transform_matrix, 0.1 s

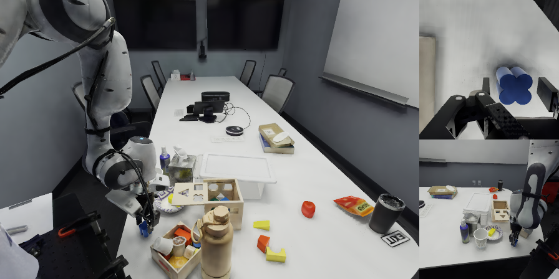R 345 60 38, -14 -2 -99, -20 98 0, 59. Camera 156 -482 666, 62 64 -46, 72 -69 0
matrix: -0.971 -0.197 -0.138 0.345 -0.196 0.980 -0.023 0.060 0.140 0.005 -0.990 0.038; gripper: 0.059

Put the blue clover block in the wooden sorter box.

matrix: -0.971 -0.198 -0.136 0.346 -0.197 0.980 -0.024 0.060 0.138 0.004 -0.990 0.040
